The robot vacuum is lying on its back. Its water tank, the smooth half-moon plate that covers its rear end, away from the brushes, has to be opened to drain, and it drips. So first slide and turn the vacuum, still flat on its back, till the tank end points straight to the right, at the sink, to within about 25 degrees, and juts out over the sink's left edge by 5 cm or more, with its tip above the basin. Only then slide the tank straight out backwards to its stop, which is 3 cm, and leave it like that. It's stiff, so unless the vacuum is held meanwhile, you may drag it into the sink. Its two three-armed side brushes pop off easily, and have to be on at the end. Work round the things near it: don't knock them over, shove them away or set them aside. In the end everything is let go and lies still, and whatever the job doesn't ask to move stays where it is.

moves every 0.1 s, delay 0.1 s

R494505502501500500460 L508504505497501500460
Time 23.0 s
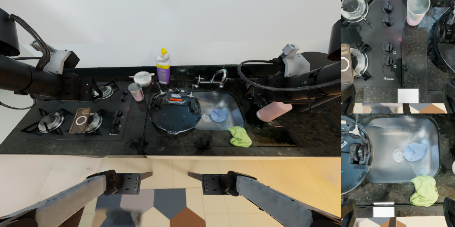C561 R576566306501589546600500498098 L429566305498588547600501502098

R487510503501501499460 L516508509495501501460
R480514505503502499479 L525512516493501501480
R476512505504503499500 L529512519495499501500
R478510504504504499500 L527509519497498501500
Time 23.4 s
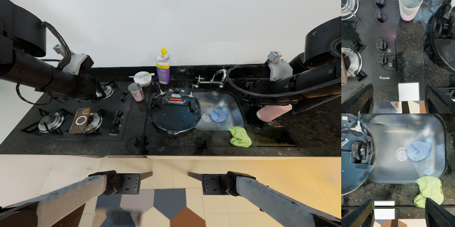C561 R571572307500589545600500500057 L435571308500592539600501497057

R479512505504505499500 L526507520498496501500
R478514506504505499500 L527507523498496501500
R480512504504505499500 L527505523499497500500
R480512505505505499500 L528506524500497500500
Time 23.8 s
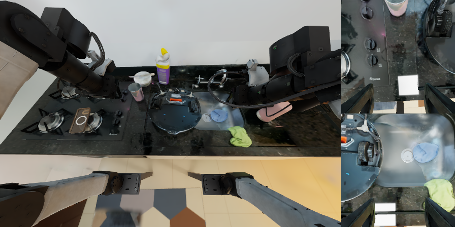C561 R563579309501589546600499500056 L445577313499595531600502495057

R480512507505505499500 L529505525500497500500
R481512506505505499500 L528505524500497500500
R481513507504505499500 L529508524499497500500
R481516508504505499500 L530509524499498500500
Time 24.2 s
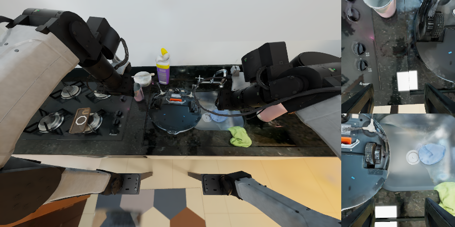C561 R554585311502588548600498498056 L456583321498597525600503494057

R482515508504505499500 L529508523499498500500
R482519509503505498500 L529510523499498500500
R481520511503505498500 L530511523498498501500
R483520511502504498500 L528510521498498501500
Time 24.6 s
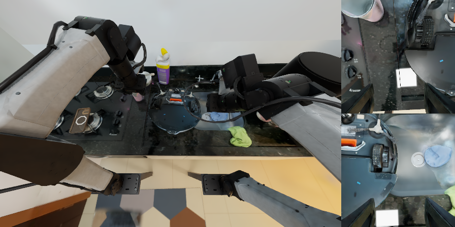C561 R546592314503586551600498497056 L465589327498598520600504493057

R484521511502504498500 L528514521498499500500
R484520512503504499500 L527515521498499500500
R485520511503504499500 L526514519498499500500
R491513508502504499500 L519509514
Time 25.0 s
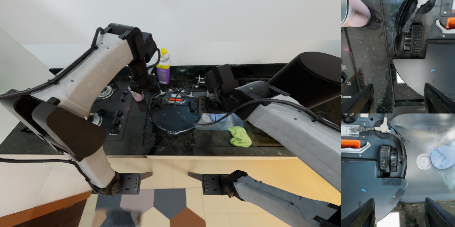C561 R541599317505586552600497495056 L473595333497599515600505492057

R494511507502503498500 L515507511500499499500
R495509509504503499500 L513505511500499499500
R495510508503502498500 L514506511499499499500
R496509507502502498500 L514508509
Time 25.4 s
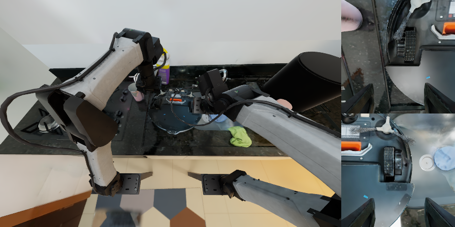C561 R538604319506585553600497493056 L477600336496599512600505492057

R496507506502501498500 L512507507499500499500
R497506506503501499500 L510504506499500498500
R498505506503501499500 L509503506499500498500
R498505506502502499500 L508504505498500498500
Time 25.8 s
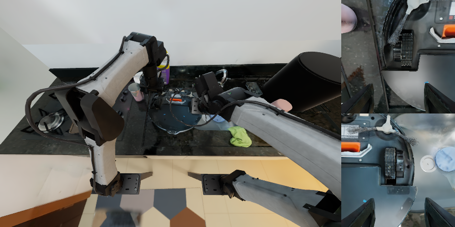C561 R538606321507584553600497493056 L478603337495599509600506492057

R499505506502502498500 L508506505498501499500
R499504505502502498500 L508504505498501498500
R499502503 L507501504
R498500503 L507498504
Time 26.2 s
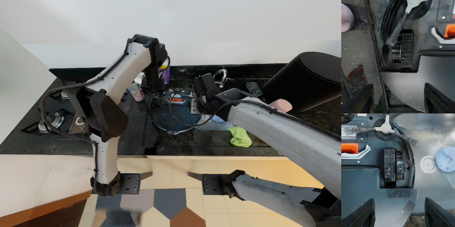C561 R538608322508584553600496491056 L479605338494600505599506492057

R498500503 L506497504
R498499503 L506497504
R499499503 L505498503
L504499502
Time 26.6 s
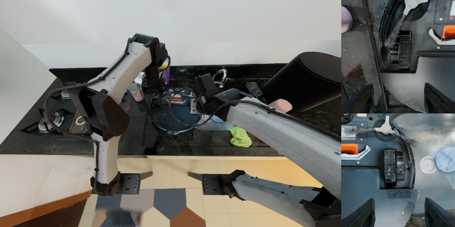C561 R537608322509584554599495491056 L480605339495600506600505492057

L503500501
L502500501
hold
hold
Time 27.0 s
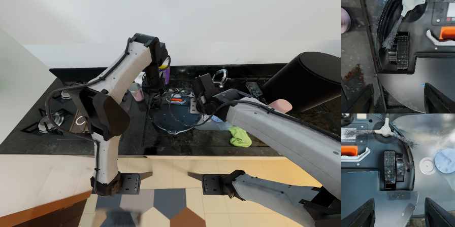C561 R537608322510583555599495490056 L480605339496600506600504492057

hold
R499506504 L501507501
R498512508 L501515502
R499521513 L500526502
R501525515499499500500 L498533499498501502500
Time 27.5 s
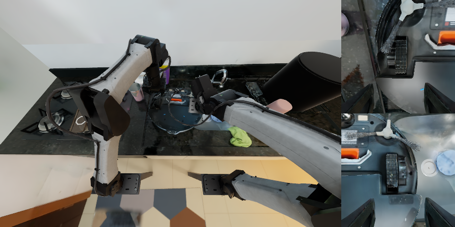C561 R536611325509582556599496490056 L481609341497600507600504492057

R503526516 L497532497
R505524513 L496527497
R505519511 L496519496
R504515509 L496513497
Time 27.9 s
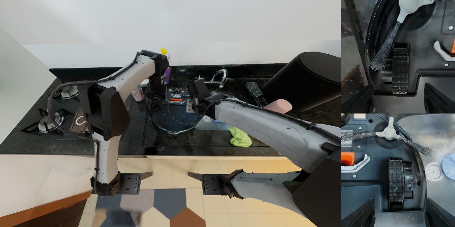C561 R536619330510582556599495490056 L481620341496600506599504491057

R504512508 L496511497
R504511507 L496509497501501501500
R504510506 L495508497
R504509504 L495505497
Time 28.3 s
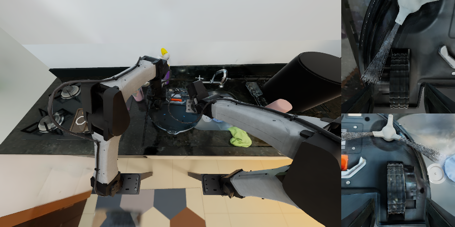C561 R536622333510582556599495491056 L481624341496600506599504490057

R504508504 L496504497
R504508505 L495504498
R504509506 L495505497
R504507504 L495504497
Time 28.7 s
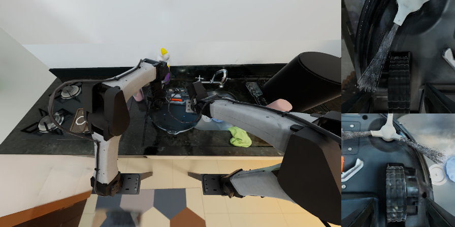C561 R536625334510582556599495491056 L481626341496600506599504490057

R503504502 L495501497
R503501501 L495500496
R503501501 L495500496
R503501501 L495500496
R503501501 L495500496
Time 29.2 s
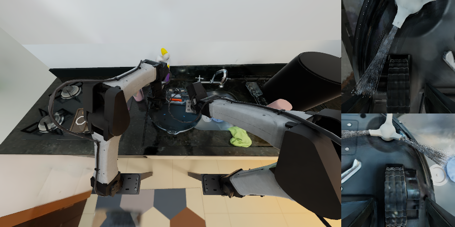C561 R536625334510582556599495491056 L482627342496600507599504490057

R502501501 L495499495
L495497495
L496497496
L496497496
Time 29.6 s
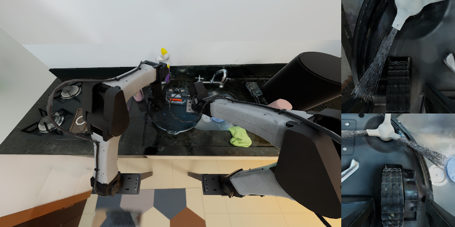C561 R537626334508583555600496492056 L482627342497600508599504490057

L497498496
L498498496
L498499497
L499499497
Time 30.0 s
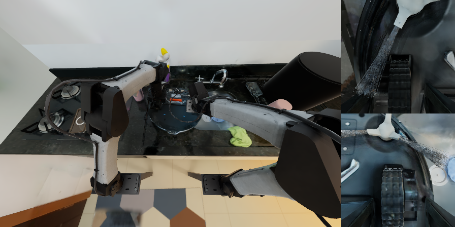C561 R537626334508583555600496492056 L481627342496600508599504490057

L499499497
R500499500501500500460 L499500497499501500460
R500500501501500500460 L499500498499501500460
R499500500500500501465 L502500499499501499465
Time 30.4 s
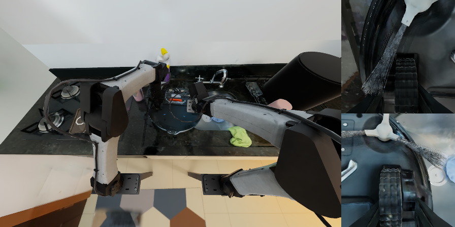C561 R538626335509583555599495491034 L480627341494600508599506490035

R498500500500500501466 L502500500500500498466
R498500500500500501466 L503500500500500498466
R498500500500500501466 L502500499500501499466
L503500499
L502500499
L502500499
L502500499
R499500504500496501490 L502500494499497499490
R499499508500492501490 L501500489498493499490
